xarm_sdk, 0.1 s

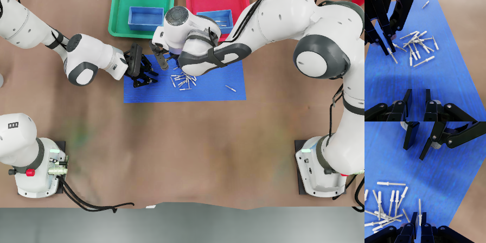R 367 4 30, 0 0 -100, 89 46 0, 10. L 313 104 17, -7 -69 -72, -99 11 0, 24. Camera -158 -23 1257, 23 1 -97, 0 -100 -1
right.set_servo_cartesian([367.0, 4.4, 30.4, -180.0, -0.2, 117.7])
right.set_gripper_position(93)
left.set_servo_cartesian([313.0, 104.4, 17.2, 180.0, -44.0, -96.0])
left.set_gripper_position(233)

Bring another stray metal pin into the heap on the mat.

right.set_servo_cartesian([351.2, -28.7, 56.5, -180.1, 0.3, 108.8])
right.set_gripper_position(233)
left.set_servo_cartesian([314.4, 104.2, 15.2, 179.7, -44.0, -95.6])
left.set_gripper_position(236)
